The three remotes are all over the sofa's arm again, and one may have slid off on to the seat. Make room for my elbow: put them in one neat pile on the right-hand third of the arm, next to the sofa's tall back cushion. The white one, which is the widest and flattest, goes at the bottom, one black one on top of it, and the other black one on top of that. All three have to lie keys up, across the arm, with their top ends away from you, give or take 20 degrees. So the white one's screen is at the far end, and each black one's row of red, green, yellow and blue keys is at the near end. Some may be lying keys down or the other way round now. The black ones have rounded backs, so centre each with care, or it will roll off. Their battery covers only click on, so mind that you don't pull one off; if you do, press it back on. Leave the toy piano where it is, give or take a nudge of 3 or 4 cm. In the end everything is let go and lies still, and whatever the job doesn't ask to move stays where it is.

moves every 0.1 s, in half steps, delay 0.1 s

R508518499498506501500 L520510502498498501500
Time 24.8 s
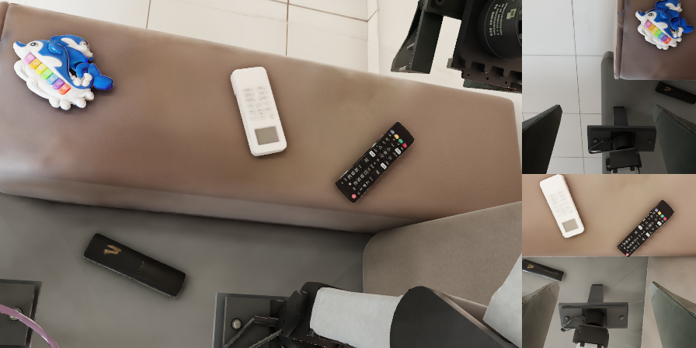C568 R576595313500589546600502494087 L439598320502588547600500496087

R516538498498512501500 L537520504496496499500
R525554500498520501500 L557528505496492499500
R530556494501526502500 L567528508497488499500
R533556493502530499500 L570530507498484501500
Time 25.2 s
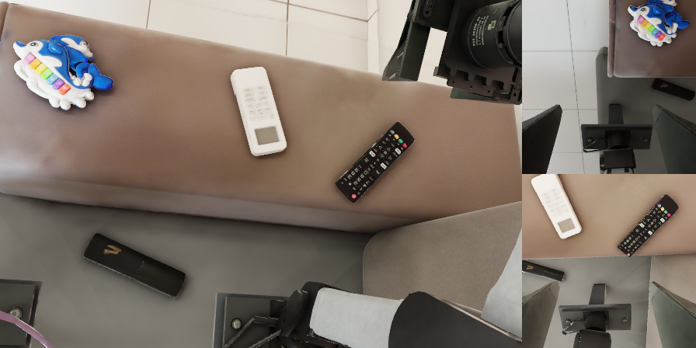C568 R578605314501591542599504488087 L448604320503591542600499495087

R535558492502532499500 L570528505501480502500
R535558492502532499493 L568528506501480502500
R537560491502532499493 L566528507503478501500
R537558491501532497500 L567530510503478501500
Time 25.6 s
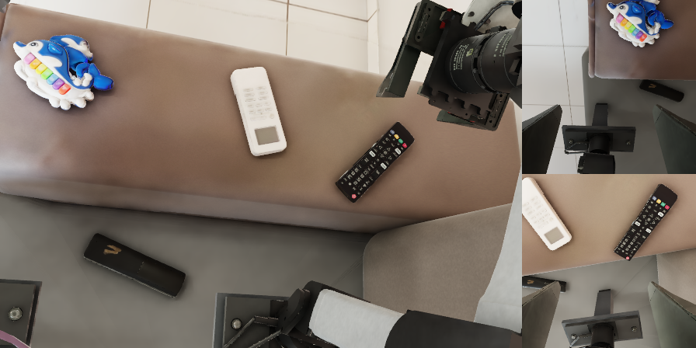C568 R583618314507591540596505473081 L460610321500592540600500498087

R536558494499532498500 L567536510501478504500
R536558494499532498500 L568538512501480504500
R539560495501532497500 L569540514501480504500
R539564495501532497500 L569538514503480503500
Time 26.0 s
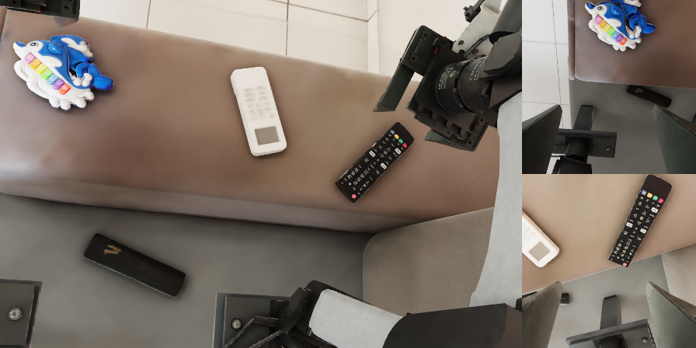C568 R587628313511592538592505461081 L471615322497592539600502503087

R538564493499532498500 L569538514504480505500
R538564493497532499500 L570538513506480504500
R539568495497532499500 L571538515506480504500
R539572495497532499500 L570538513508482504500
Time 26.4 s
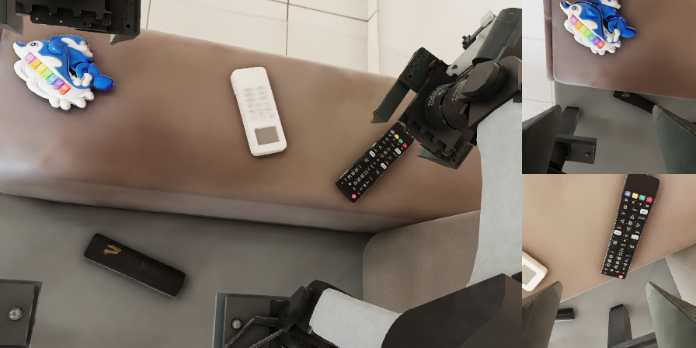C568 R592639313517592536585505448081 L483622323493592539600504507087

R539574495497532499500 L571536515510482503500
R539570495497532499500 L572534517511482502500
R536566494496530499500 L572532519512482504500
R525542493497522499500 L576530522513484502500
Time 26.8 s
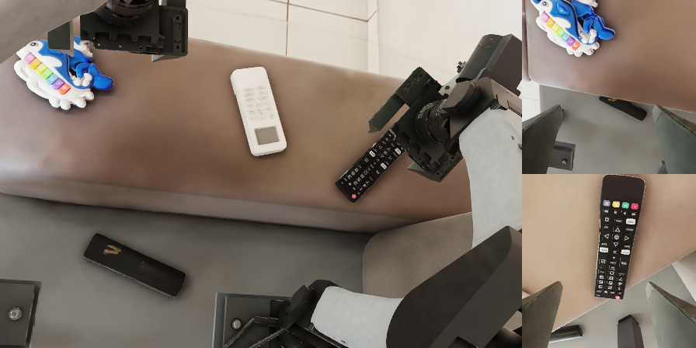C568 R597652313521592532577505436081 L494630323488592538599507512087

R518520496499514498500 L581522525517484500500
R513502500501508496500 L581516527520486497500
R511498502501506496500 L584516528522486496500
R511498500501506496500 L581518527522486496500
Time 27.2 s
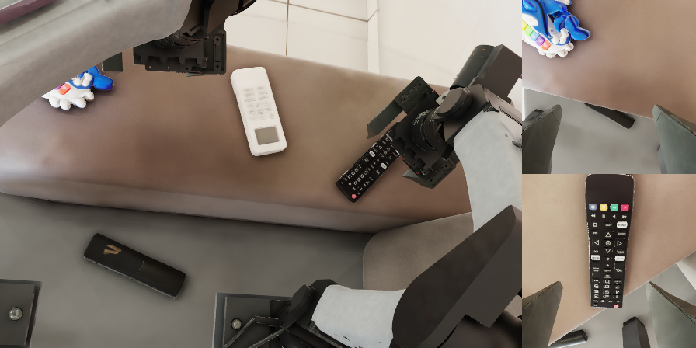C568 R599656312522593530573504431081 L506638324484590540598510516087

R511498500501504496500 L583520526522486496500
R509498501 L583520526522488496500
R506500500 L586518527522488496500
R504500501 L586518527524488496500
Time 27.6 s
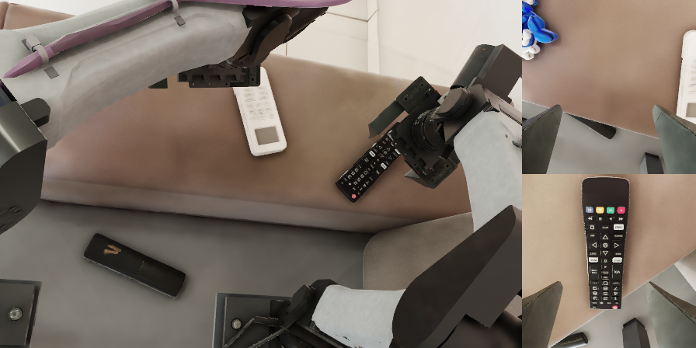C568 R600656313524592529572503430081 L520645326482587545597510520087

L585520525524488496500
L584522523523490494500
L584520523525490493500
L562508521521492493500
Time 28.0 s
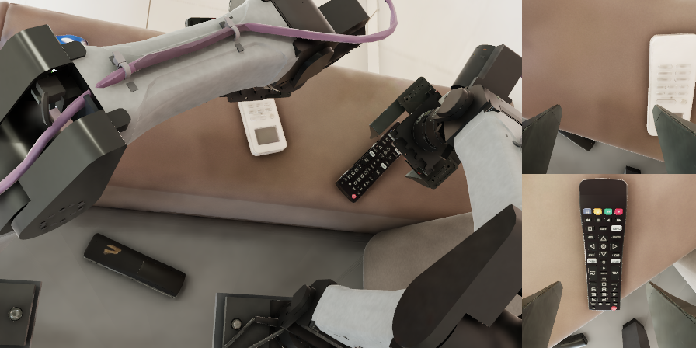C568 R600656312525592529571503430081 L530651328480584550597509523087

L557506518521494493500
L554502521521494493500
L558504520519494493500
L548504515515496495500
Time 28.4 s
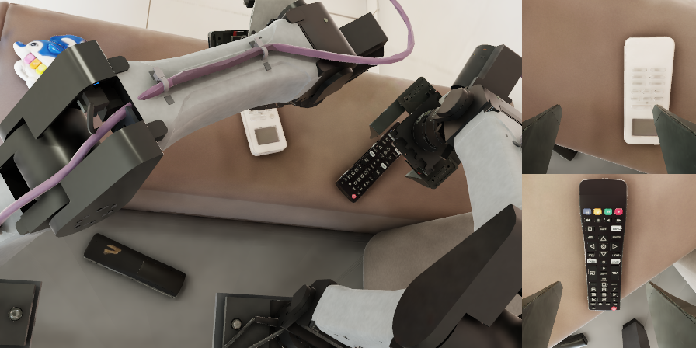C568 R600656312525592529571503430081 L538654329481582555597505525087

L538502512513496495500
L534496512513496495500
L534496512513496495500
L533498510513498495500
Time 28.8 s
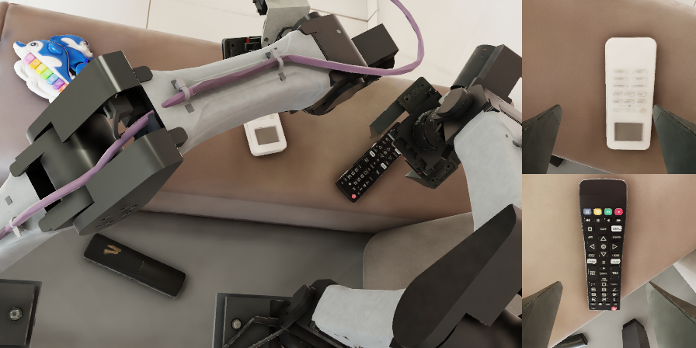C568 R600656312525592529571503430081 L543656330482580557596503527087

L530498508513498495500
L529498509512498498500
L532496512513498495500
L529496509511498496500
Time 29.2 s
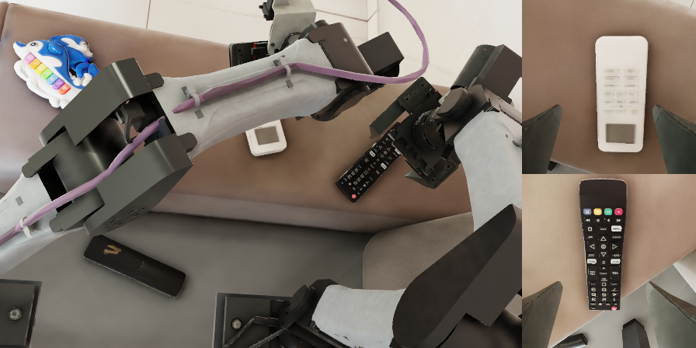C568 R600656312525592529571503430081 L546658331482579559596503527087

L522494507509498497500
L517490507509498497500
L515488505509498497500
L515488505509498497500
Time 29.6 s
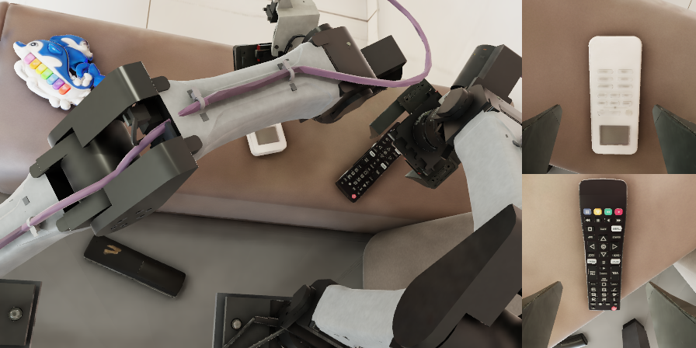C568 R600656312525592529571503430081 L547659331482578559596502527087

L515488505508498497500
L512492504508498497500
L506496504
hold
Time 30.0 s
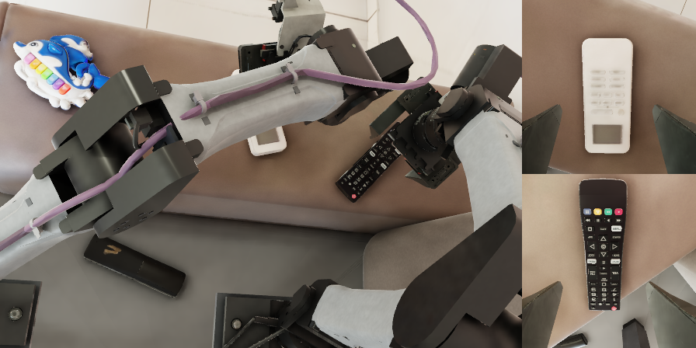C568 R600656312525592529571503430081 L549657332483577562596500528087

hold
hold
hold
hold
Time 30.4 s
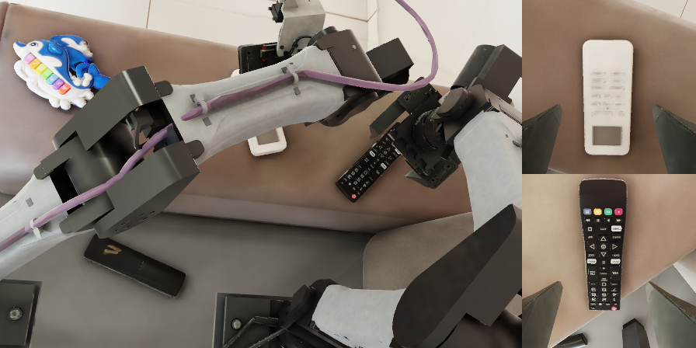C568 R600656312525592529571503430081 L549657332482576562596500528087

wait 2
R501520502 L501522497
R501538504 L503538497
R496542495 L498542494
R491546486492500503500 L490548489496502506500
R494540489 L490546491496502506500
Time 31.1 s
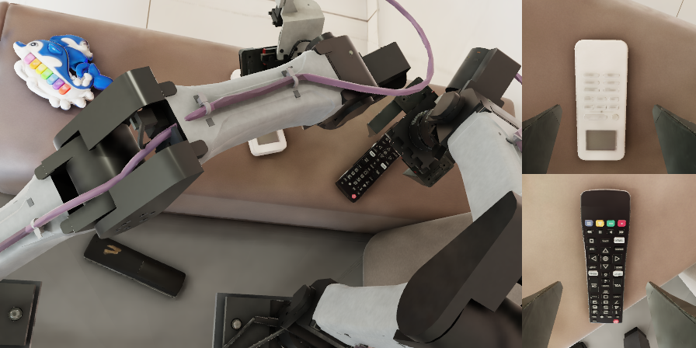C568 R601659314526592531571504430081 L550660333484576563596497528087

R495538491 L490544491496502506500
R493536487 L491538493496502506500
R493526487 L490534491496502506500
R493524487 L488536491496502506500
